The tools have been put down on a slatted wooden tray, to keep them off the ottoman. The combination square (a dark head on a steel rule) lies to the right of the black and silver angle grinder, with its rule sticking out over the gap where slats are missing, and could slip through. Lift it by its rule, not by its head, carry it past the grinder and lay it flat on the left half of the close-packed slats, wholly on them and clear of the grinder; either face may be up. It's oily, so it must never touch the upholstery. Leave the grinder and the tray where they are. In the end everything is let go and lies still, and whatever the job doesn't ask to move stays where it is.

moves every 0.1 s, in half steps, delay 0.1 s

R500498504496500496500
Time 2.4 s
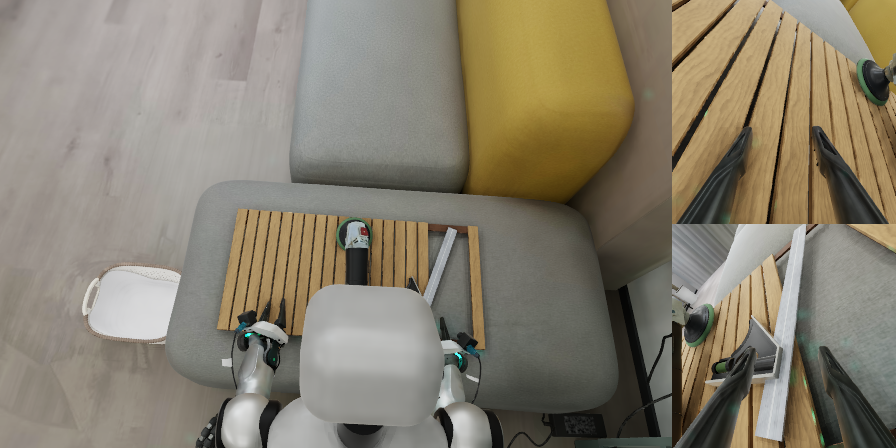C564 R563768320504523597578560482041e555737242 L464769329512527596584446504041e455737252

R501494508491500493500
R500488518480500484500
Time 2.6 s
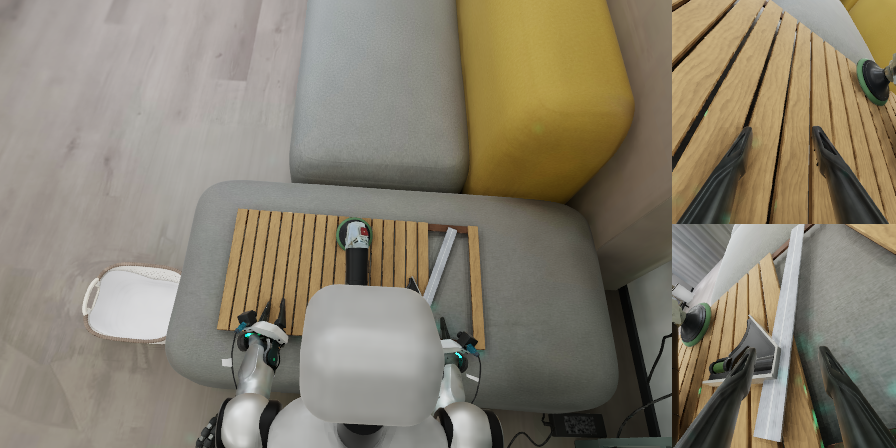C564 R563768320505526596579558480041e555737242 L464769329512527596584446504041e455737252

R498484528470500477500
R498484540463500473500
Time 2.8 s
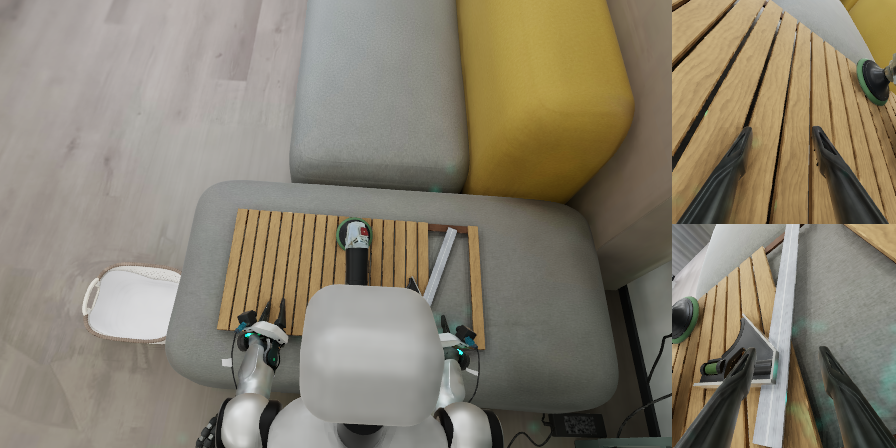C564 R563767322508535593583550474041e555737243 L464769329512527596584446504041e455737252

R498488546461502469500
R499492552461502469500
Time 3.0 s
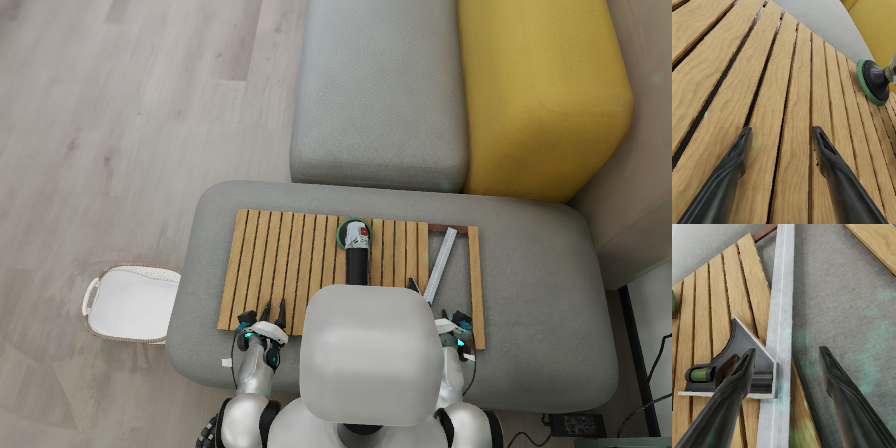C564 R563766326513548587587536467041e556737247 L464769329512527596584446504041e455737252

R499498554463500471500e515494579
R500502548470500475500
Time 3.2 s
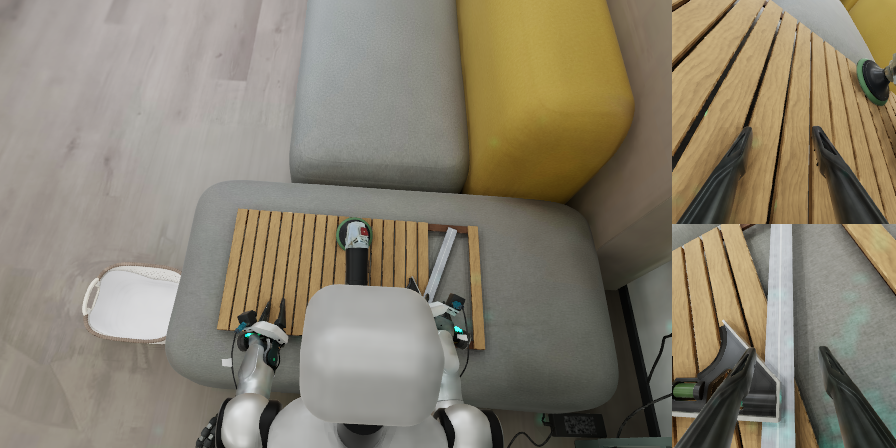C564 R563766331519559579590521462041e557737255 L464769329512527596584446504041e455737252

R502504540474500478500
R500504528483500487500
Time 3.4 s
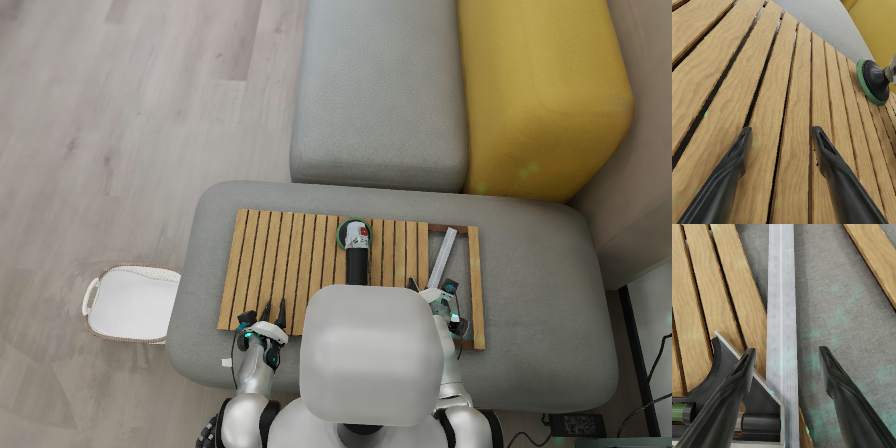C564 R563767336525565572591508460041e558736262 L464769329512527596584446504041e455737252

R500502518491500493500e482496524
R499502508e483500510
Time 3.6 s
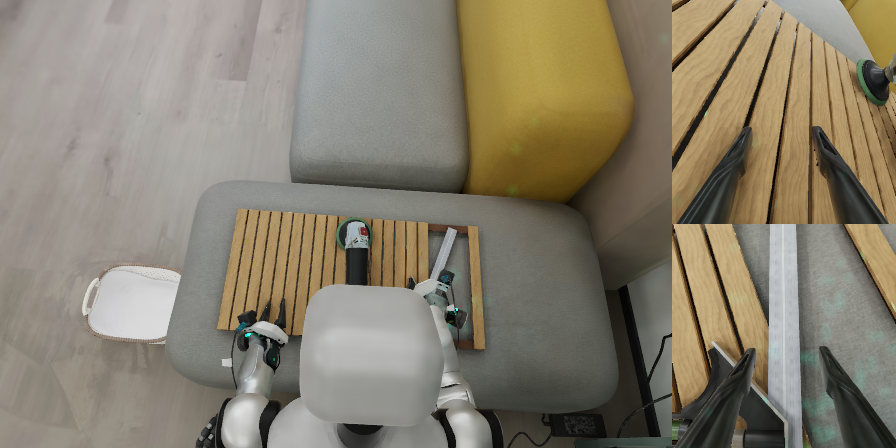C564 R564767338528568568592502460041e558735266 L464769329512527596584446504041e455737252

R496500502
hold
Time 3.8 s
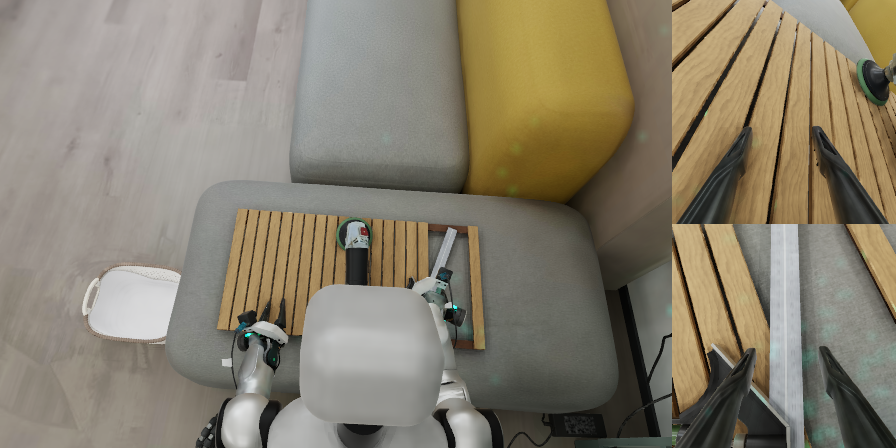C564 R563768339529568567592501460041e556735267 L464769329512527596584446504041e455737252

hold
R501508506
R501518510
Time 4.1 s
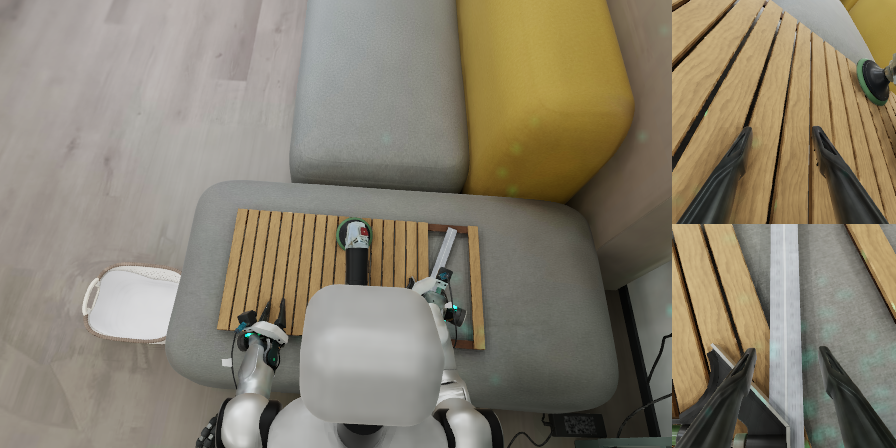C564 R563768339529568567592501460041e556735267 L464769329512527596584446504041e455737252

R501528510
R499536506502498500500
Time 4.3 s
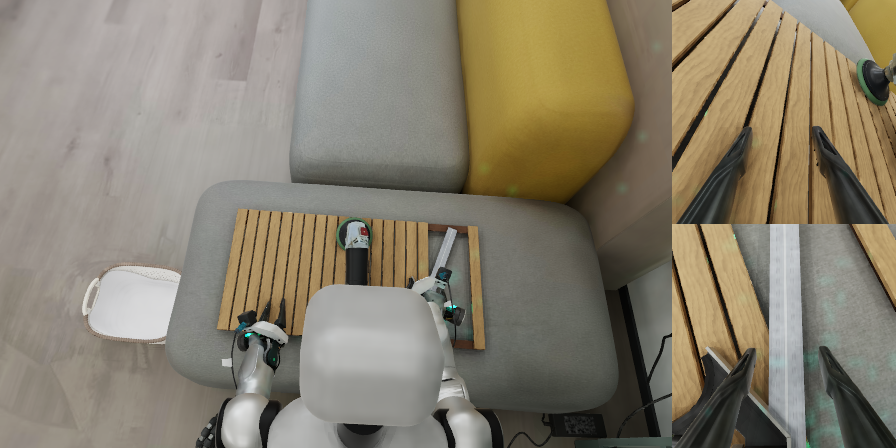C564 R564770340529568567592501460041e555735268 L464769329512527596584446504041e455737252

R498528504
R500516502
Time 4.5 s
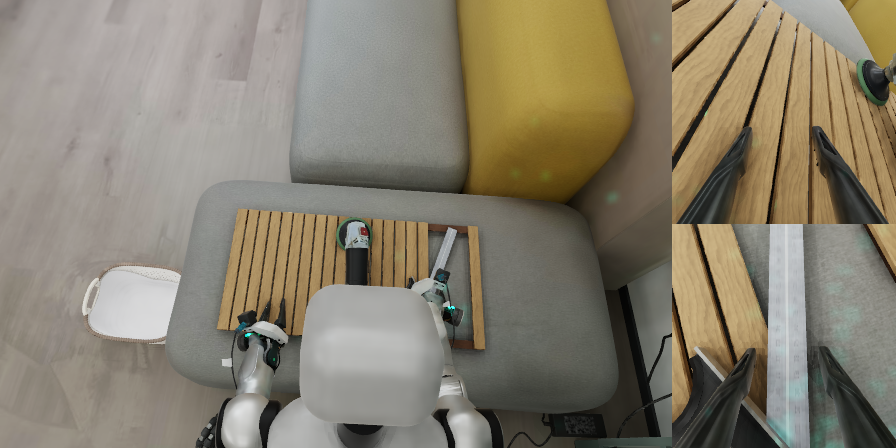C564 R563774341529568568592501461041e554735270 L464769329512527596584446504041e455737252

R500506502500500502460
R498502500500500502460
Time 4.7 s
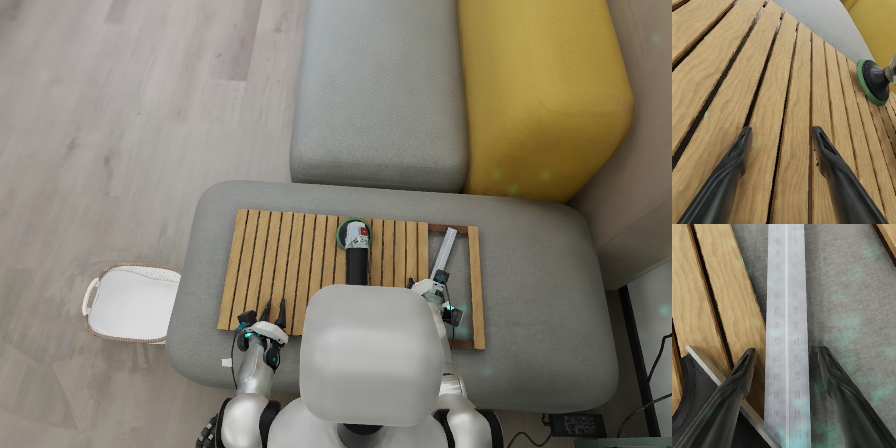C564 R564775341528568568592501461034e554734270 L464769329512527596584446504041e455737252

R498498500500500500473
R500498500500500500476
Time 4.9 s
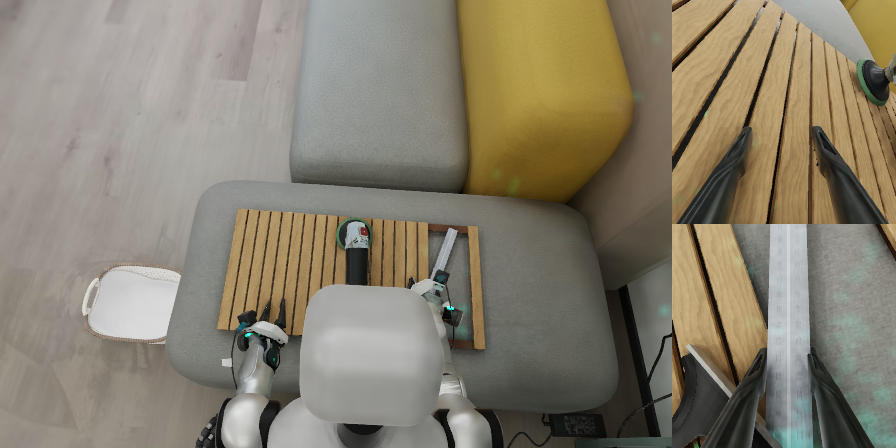C564 R564776341528568568592501461025e554734270 L464769329512527596584446504041e455737252

R498498502500500500476
R498498502500500500476
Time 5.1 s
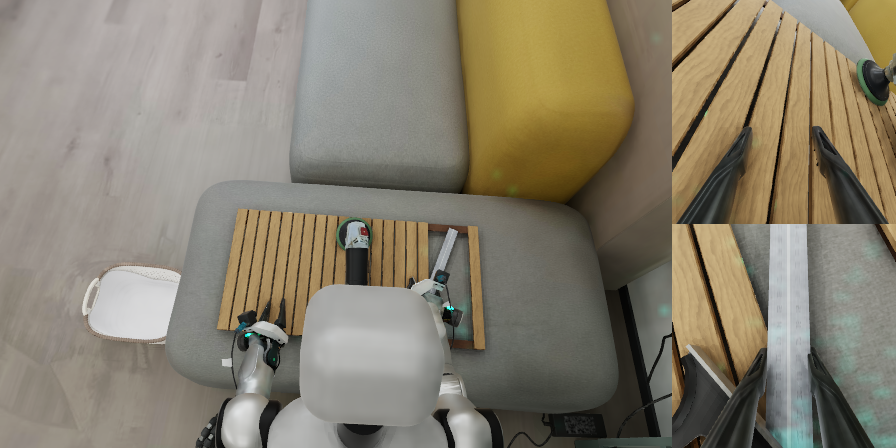C564 R563776341528568567592501460025e554734270 L464769329512527596584446504041e455737252

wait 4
R500492500 L500490500502504502500
R500484500 L500480498505506506500
R502468498 L498460496507514511500
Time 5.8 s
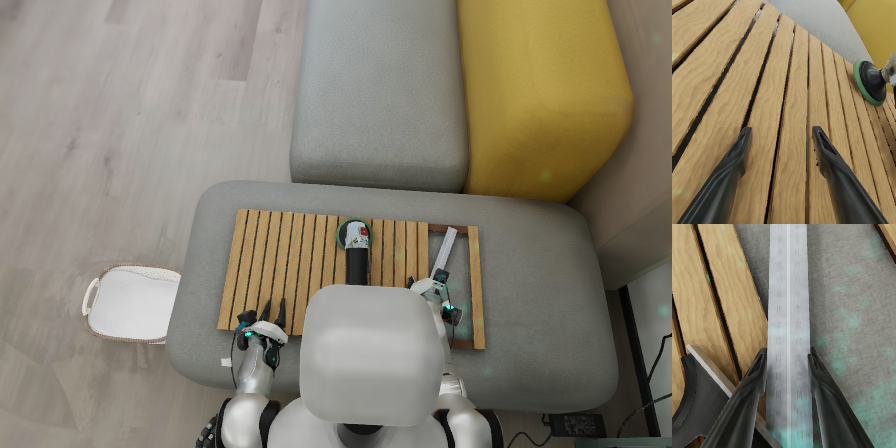C564 R563774341528568568592502461025e554734270 L464768329514526596585447502041e454736251

R502454496 L500442496510522517500
R499434494504494498490 L504428496514528523500
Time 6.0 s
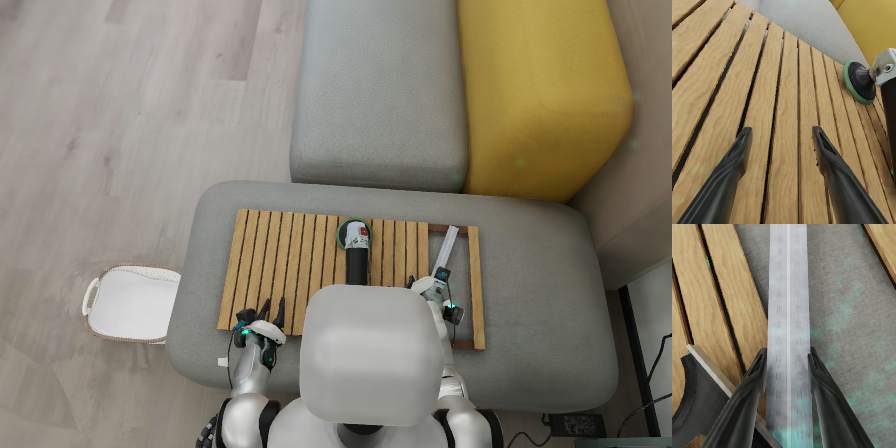C564 R563770341528569567592501460025e555735269 L464763329519523595587451495041e452736249

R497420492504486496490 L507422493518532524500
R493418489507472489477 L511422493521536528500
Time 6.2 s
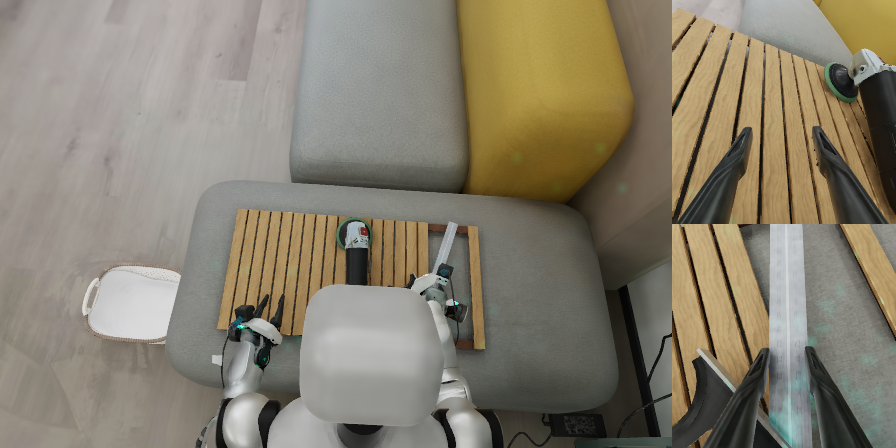C564 R563762340526567569593501464014e558735267 L465755328527520594589459483041e447734248

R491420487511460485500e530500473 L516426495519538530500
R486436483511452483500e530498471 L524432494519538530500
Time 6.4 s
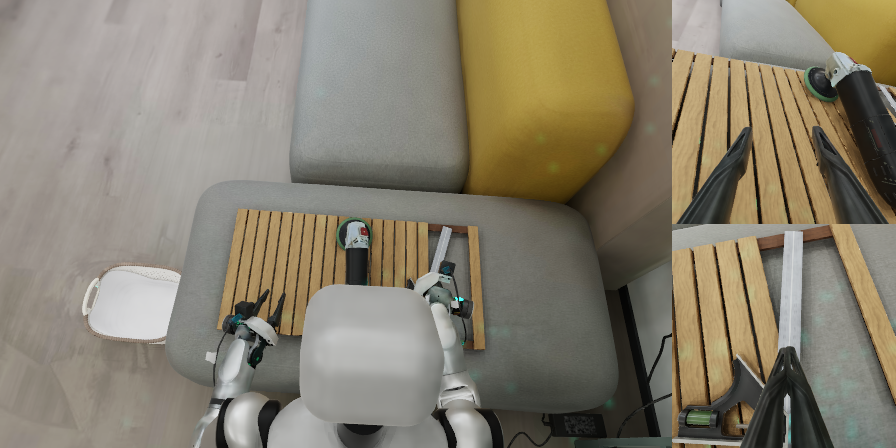C564 R561753339520564575597498476000e562735265 L466747327538516591590470468041e442732248

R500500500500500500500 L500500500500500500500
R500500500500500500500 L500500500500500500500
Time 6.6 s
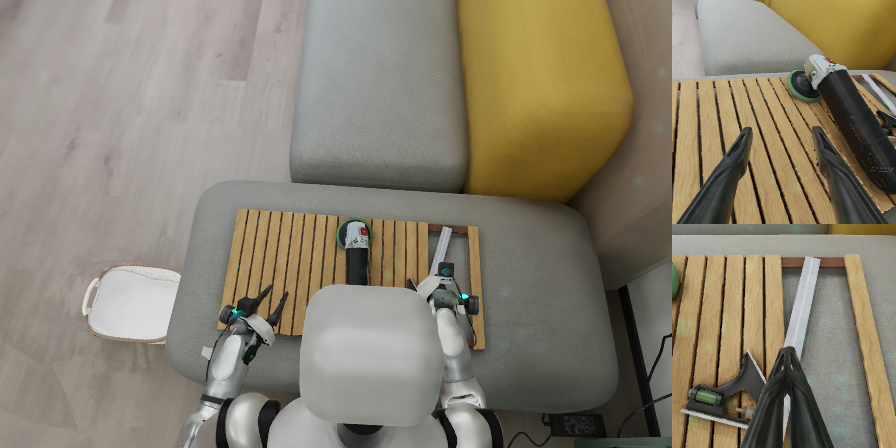C564 R561748338514561578599495486000e564735263 L467742327545515588588478459041e439730248

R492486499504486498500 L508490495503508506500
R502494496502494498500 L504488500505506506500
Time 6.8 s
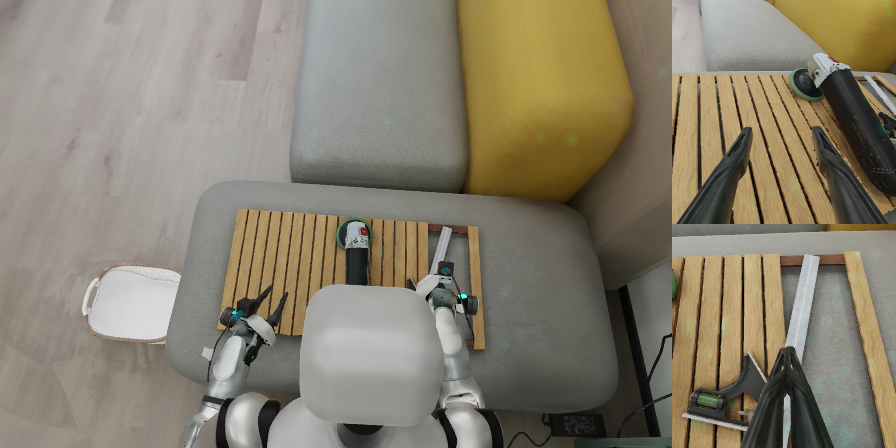C564 R560748339513560579599495488000e563735263 L468742327545516588588478459041e439730248

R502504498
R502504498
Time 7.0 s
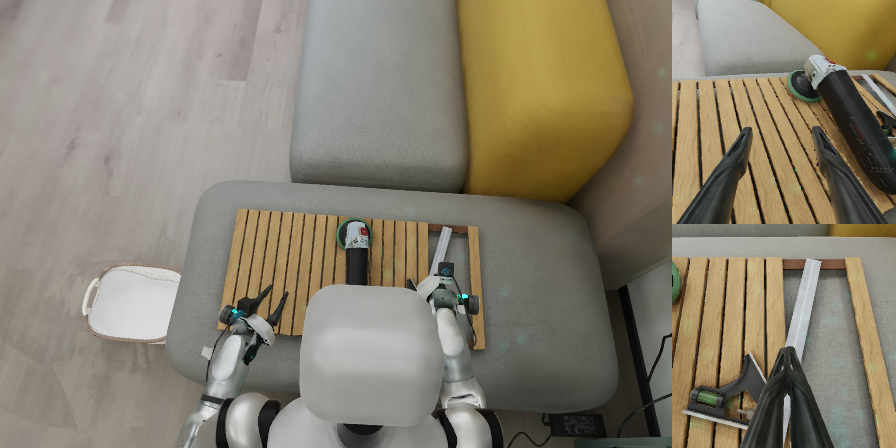C564 R560747339512559580599495489000e564735263 L468741327546515587588479457041e439730248

hold
R504510500498502500537
R504518500496504500537
R504536500494510503526
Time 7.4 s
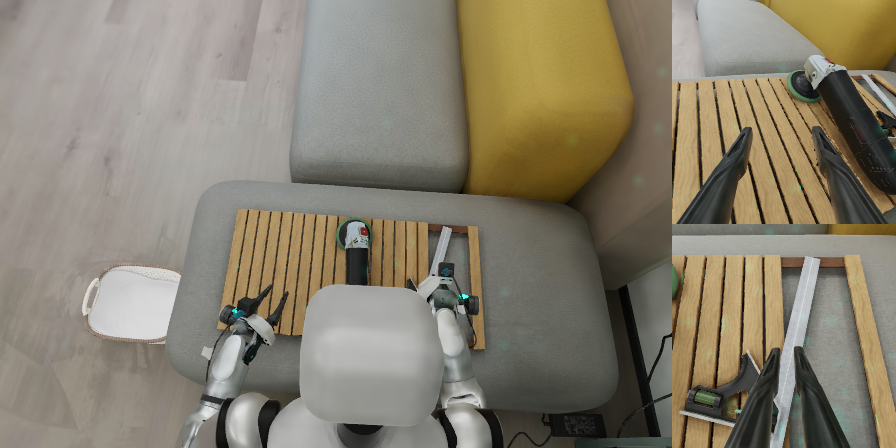C564 R560748338512560579599495488020e563735263 L468741327546515587588479457041e439730248

R506552501494516505507
R506564501493518507500
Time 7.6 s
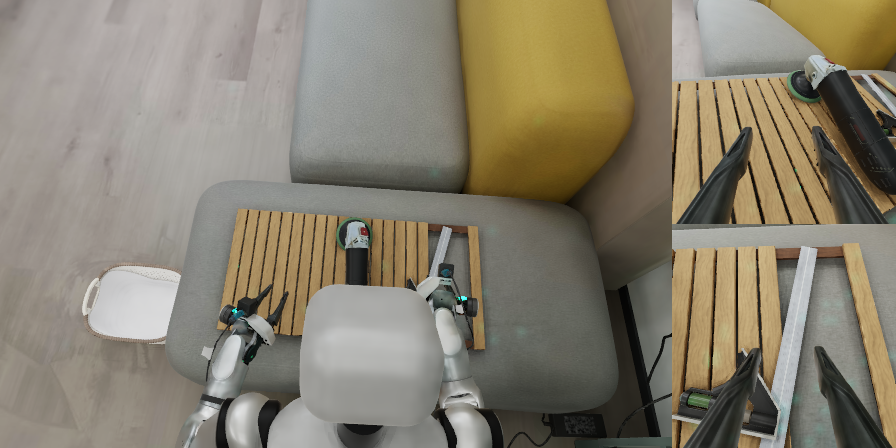C564 R561753339515562577599496484036e562735263 L468741327546515587588479457041e439730249

R506570501491520509500
R506560499491520509500
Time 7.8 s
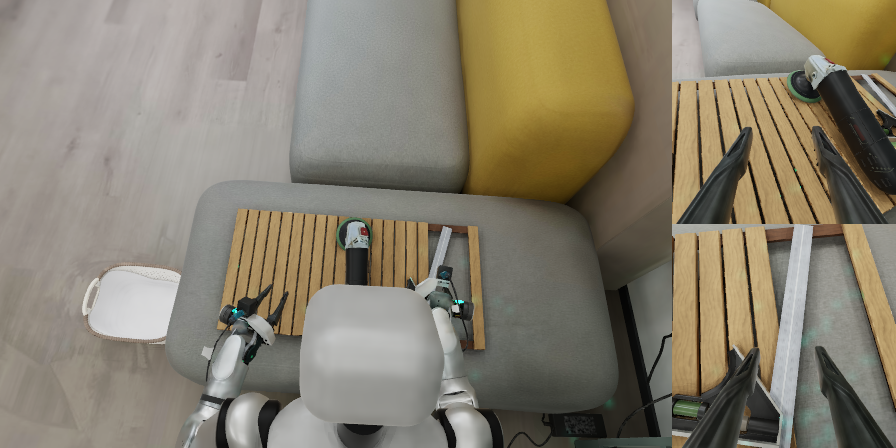C564 R562760339519564574597498477036e560736263 L468741327546515587588479457041e439730249

R504548500493516507500
R500532500496510504500
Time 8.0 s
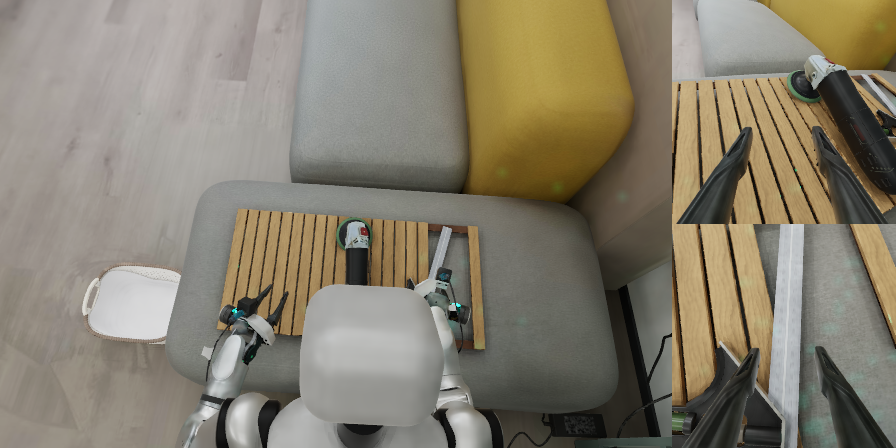C564 R562766339522567571596499471036e557736265 L468741327546515587588479457041e439730249

R500520500496508502500
R500508500
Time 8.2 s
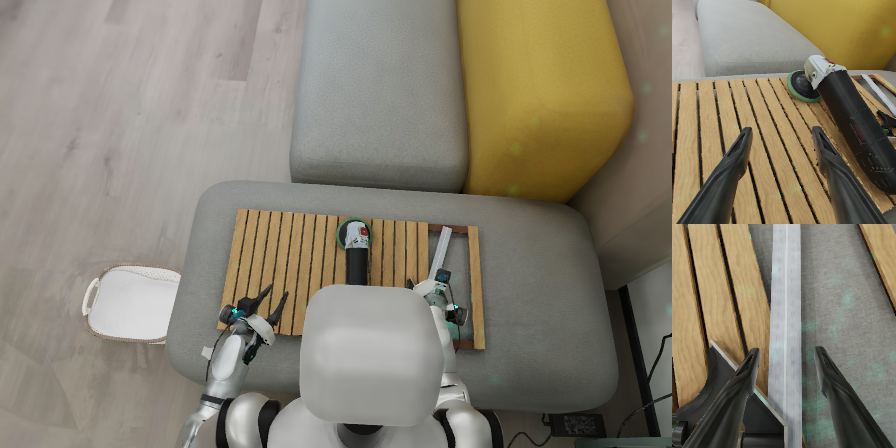C564 R562769339524568569595500467036e556736265 L468741327546515587588479457041e439730249

hold
hold
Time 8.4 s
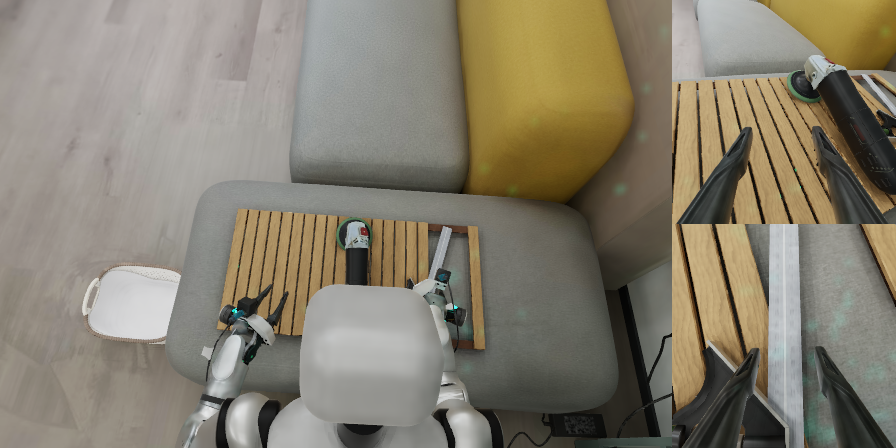C564 R563769339524569568594500466036e556736266 L468741327546515587588479457041e439730249

hold
R500510504502498500500
R499518508
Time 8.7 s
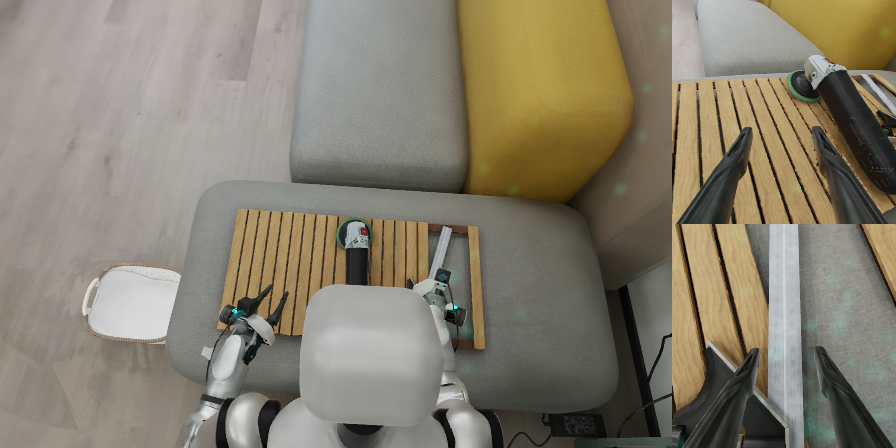C564 R563769339524568569594500466036e555736266 L468741327546515587588479457041e439730249

R499526506
R498530504
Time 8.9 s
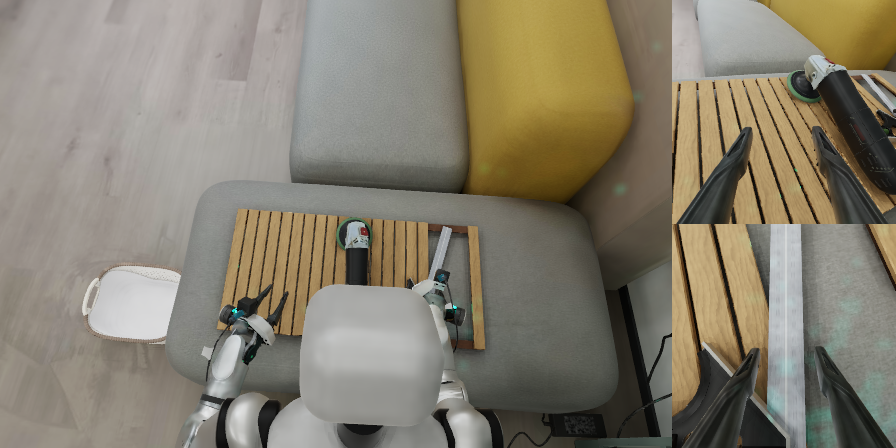C564 R562772340524568569594500467036e555735267 L468741327546515587588479457041e439730249

R500524500
R500514500
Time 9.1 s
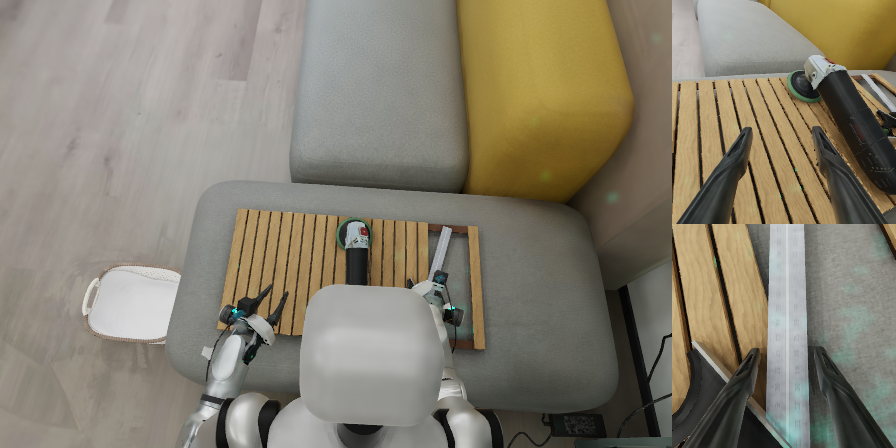C564 R562775340524568569594500467036e554735268 L468741327546515587588479457041e439730249

R500506502500500502463
R500502500500500502463
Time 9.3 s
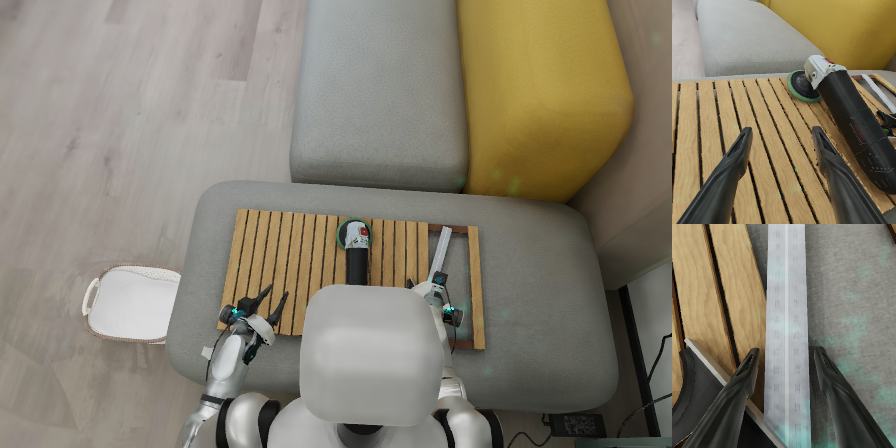C564 R562776340524568569594501467031e554735269 L468741327546515587588479457041e439730249

R500500500500500500476
R500500500502500500476
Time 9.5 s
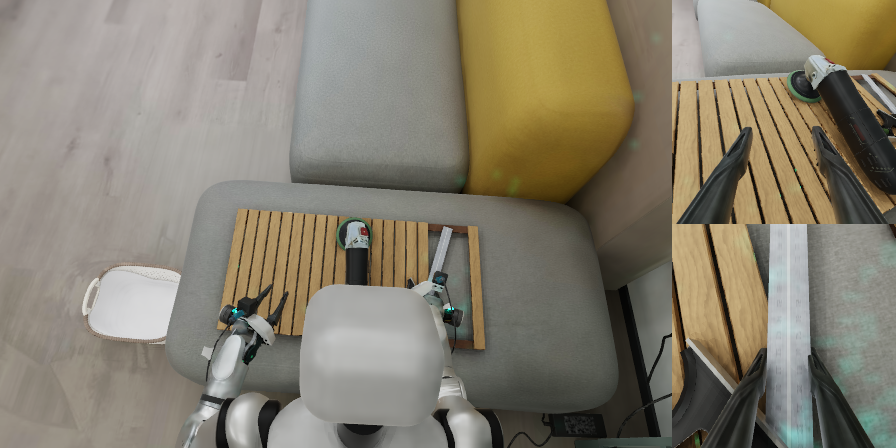C564 R562776340524568569594501467025e554735269 L468741327546515587588479457041e439730249

R500500500502500500476
hold
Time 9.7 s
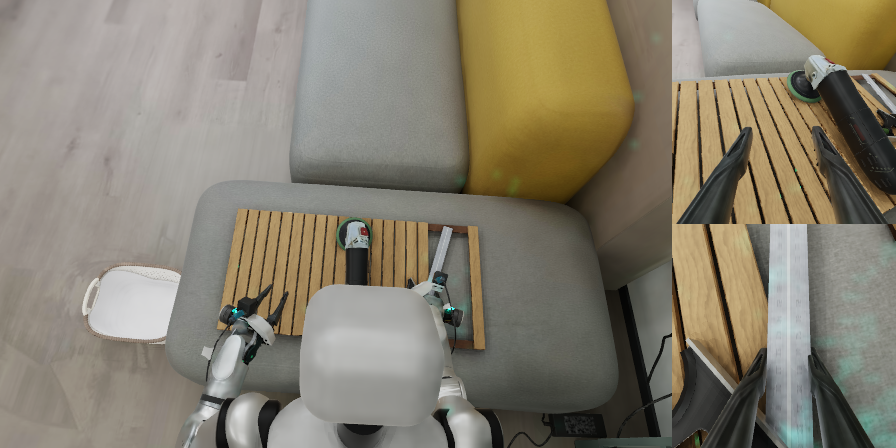C564 R562776340524568570594501467025e554735269 L468741327546515587588479457041e439730249

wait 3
R500496500
R500492500
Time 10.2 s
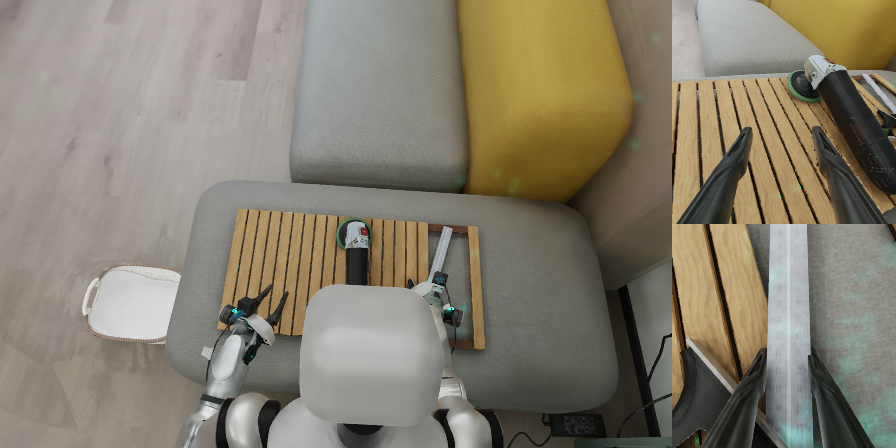C564 R562776340524568570594501467025e554735269 L468741327546515587588479457041e439730249

R500484500
R502480500
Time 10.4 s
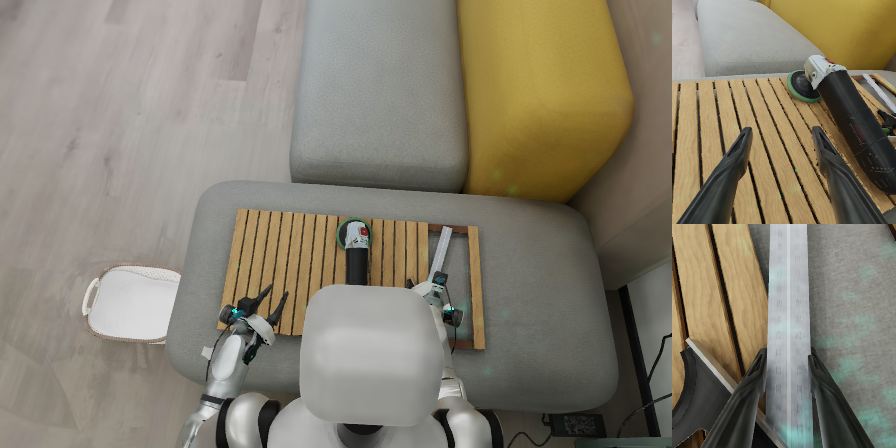C564 R562775340523568570594502467025e554735268 L468741327546515587588479457041e439730249

R500484502
R500488502
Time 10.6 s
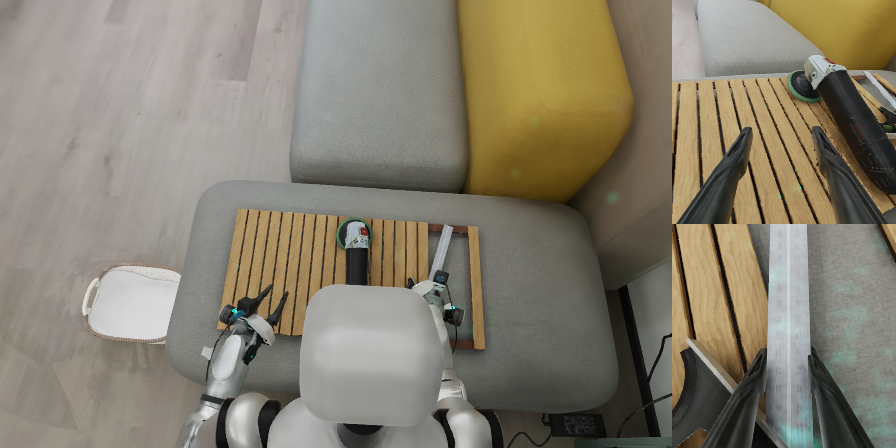C564 R562773340523568570594502467025e554735268 L468741327546515587588479457041e439730249

R502492500
R502496500
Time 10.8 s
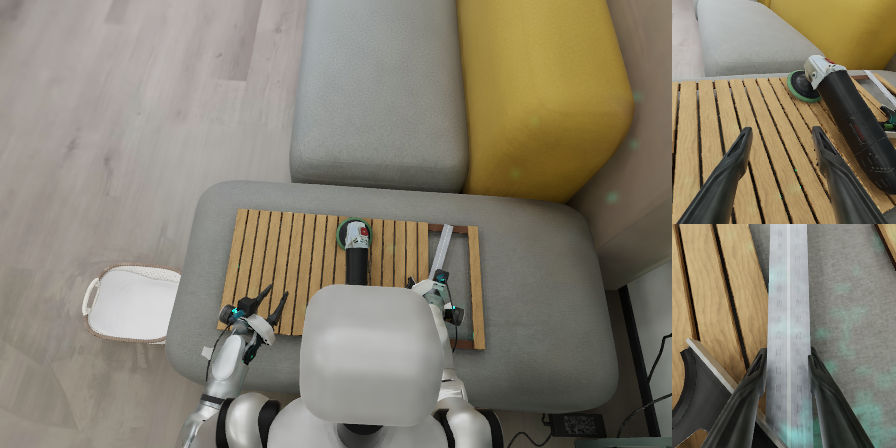C564 R562772340523568570594502467025e555735267 L468741327546515587588479457041e439730249

hold
hold
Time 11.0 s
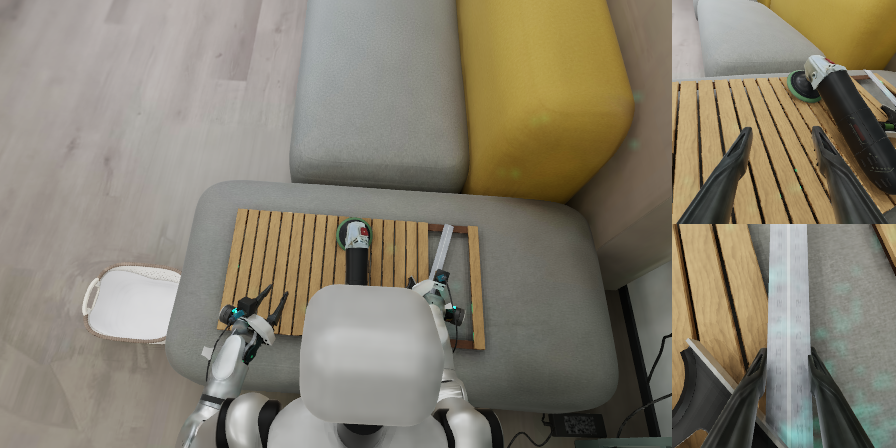C564 R562772340523568570594502467025e555735267 L468741327546515587588479457041e439730249

hold
R500494500 L500498500
R500488500 L500496500502504502500
R500476500 L502490498505508506500
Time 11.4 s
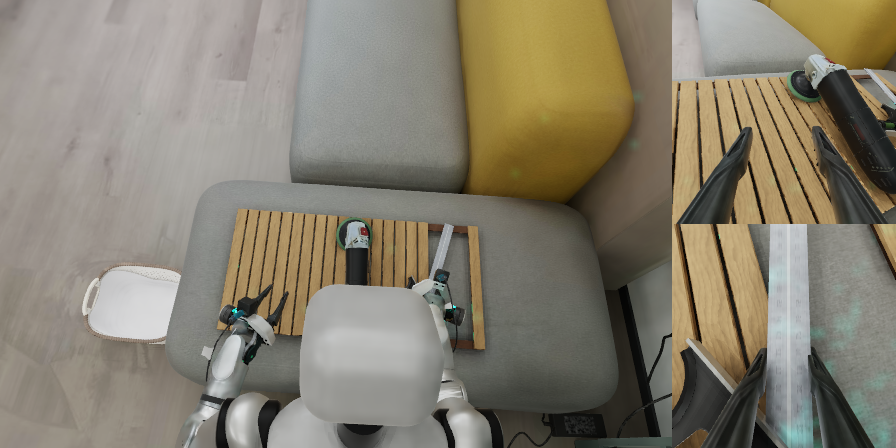C564 R562771340523568570594501467025e555735267 L468741327547515587588480456041e438730249

R500466498 L504486498505510510500
R500450498502494498490 L508480499509516511500
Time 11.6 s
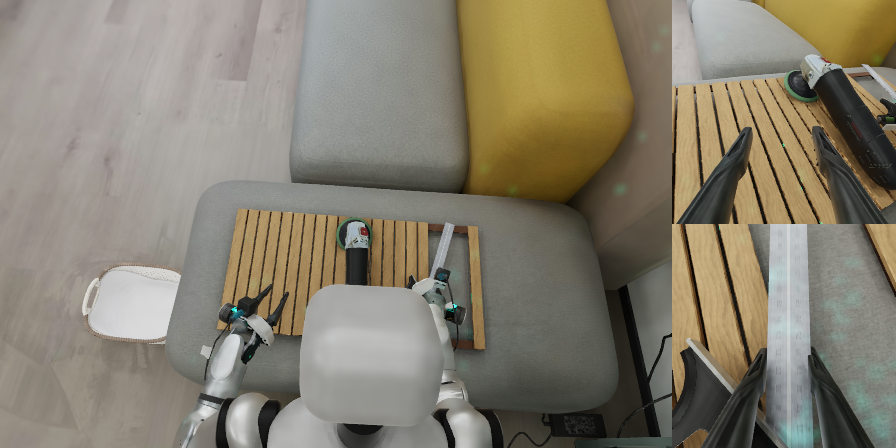C564 R562768340523568569594501467025e556736266 L469740327549515586587483453041e437729249

R500442496504488496490 L510476499511518513500
R495432494507476491490 L516472497514522519500
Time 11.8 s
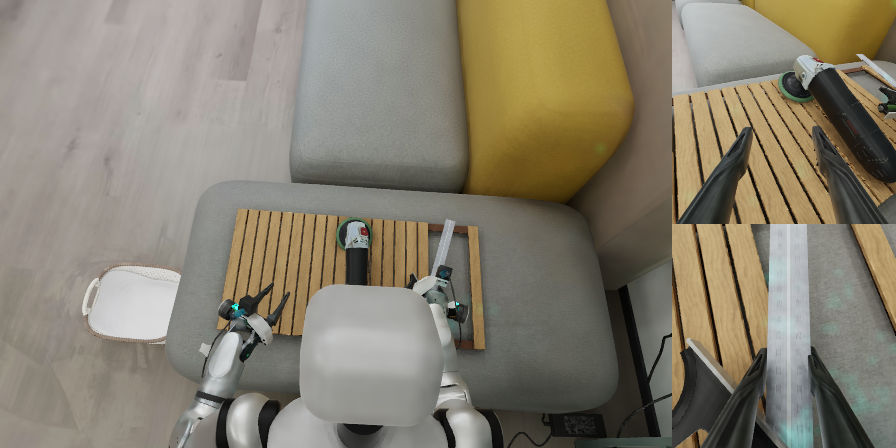C564 R562763339522567571595501470025e557736265 L470738326554515583584488447041e436728250

R493426491509468487490 L522470496516528521500
R489428489513458485490 L530470497516530523500
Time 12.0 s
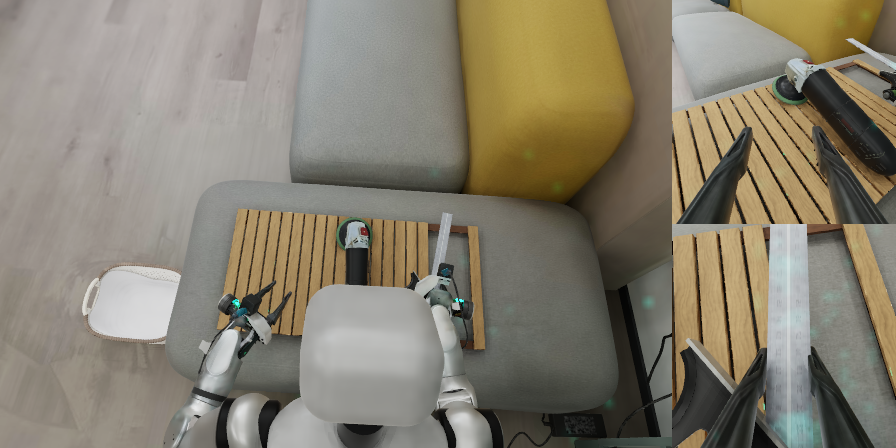C564 R561755339517565574598498479025e561735264 L471735326560515579580497440041e434727252

R485434487515450485490 L536472497516530523500
R481448486515448483490 L540472496518532522500
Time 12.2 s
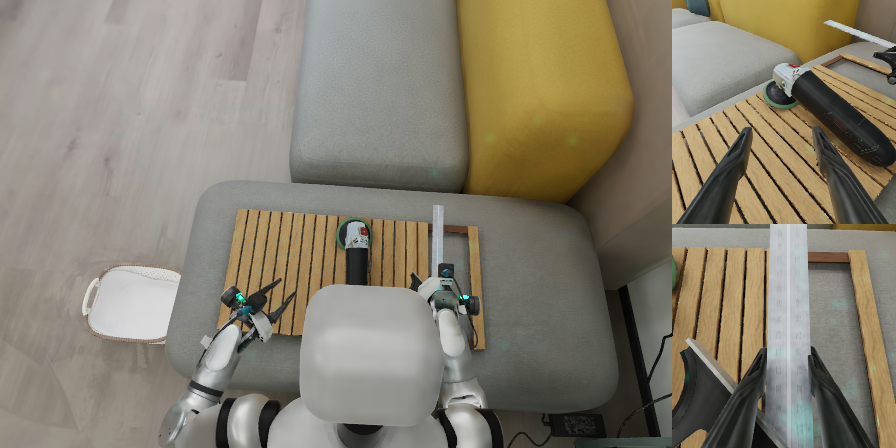C564 R560748338507560580600493496025e565734262 L475732326567516572572507431041e432725255

R481456486514446481490 L544474496518532522500
R476466484514444481490 L548478496516530523500
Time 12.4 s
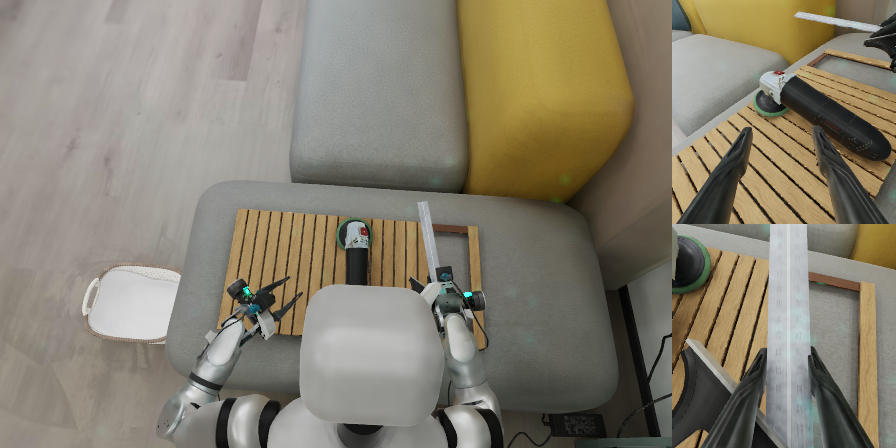C564 R557742336494556583598486516025e570733260 L479730325574517565562518424041e431725258

R475472484516444480490 L552482497516530523500
R469482485516444480490 L554484497518530522500
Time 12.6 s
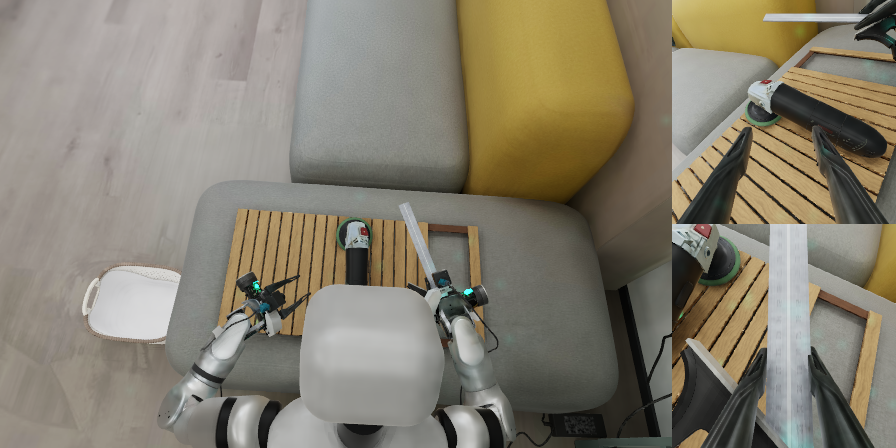C564 R554739335480552583591478535025e575730259 L484728325579521557551527419041e432724262

R465486487517444482490 L556486499518528521500e505486552
R463490487515444483490 L560490499516528519500e509484555
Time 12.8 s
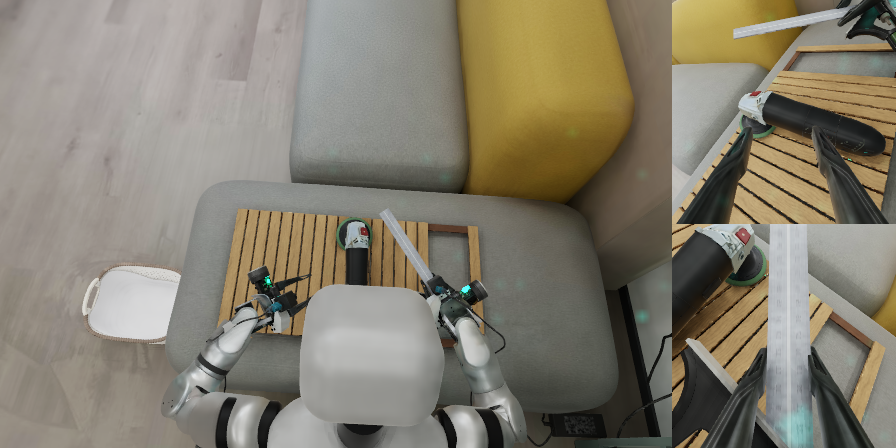C564 R551737333466548581580469552025e578728258 L490726324583524550540537416041e432723267

R463492489514446481490 L560492499516528521500
R459496490516446480490 L564496498516528519500
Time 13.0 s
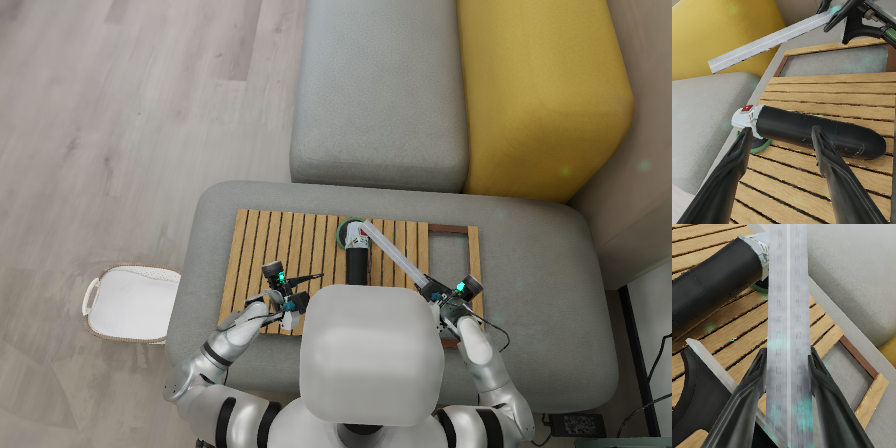C564 R546736332453547575565461565025e580726259 L496726324586528543528544415041e434722273

R457498492517444482490 L564498498514526519500
R457498494515448483490e517470537 L564500498514526519500e529480558
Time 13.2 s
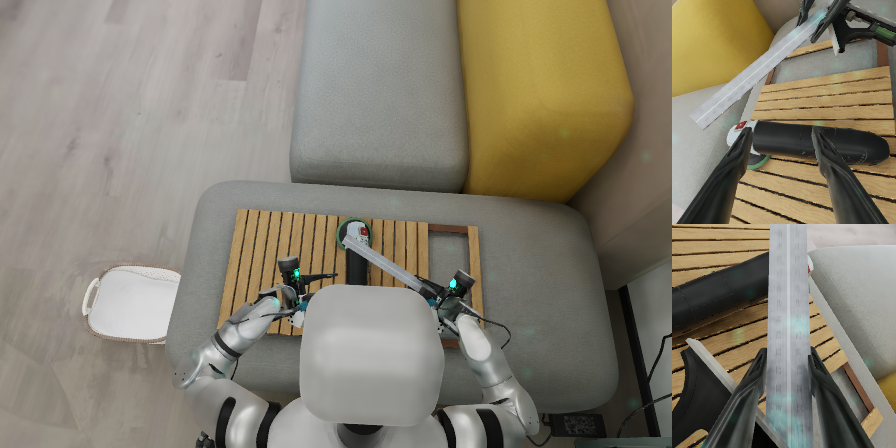C564 R542736330441546566547453575025e582724261 L503726324588533535516550415041e437722278

R459498496513454485490e516468541 L566502500514526517500e529474558
R468498497511464487490 L554502501511520513500
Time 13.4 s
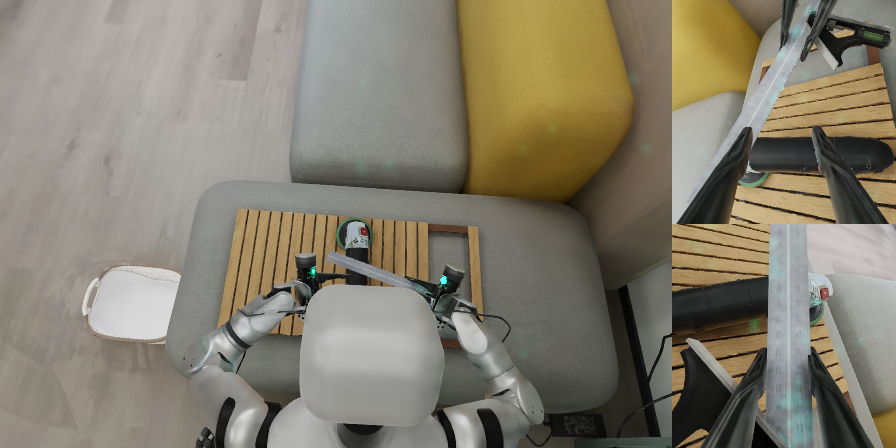C564 R537736329432547557529446579025e583722265 L509726324588538529504555416041e440720283

R472498498509470489490 L546502498509518509500
R480498500505480493490 L530504499507512507500
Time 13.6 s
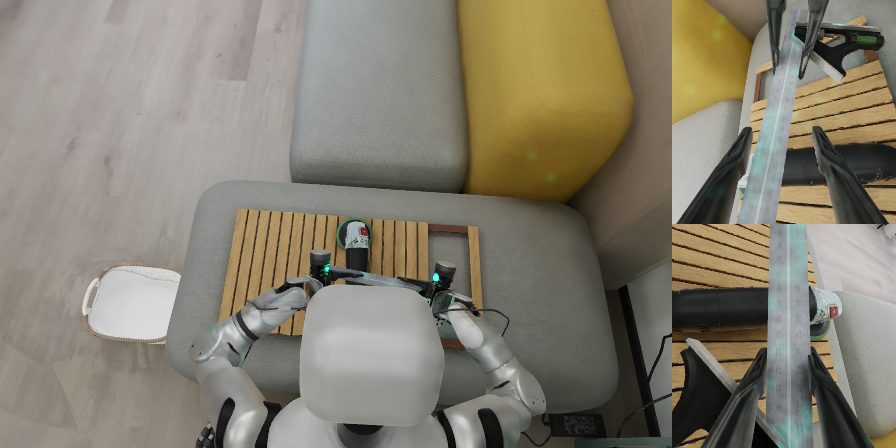C564 R534736329428548549516442580025e583720268 L514727324588541524496558419041e443719287

R488498501504490498490e510478517 L522500498504506504500e506478522
R496498500e511480511 L512500497e497478516
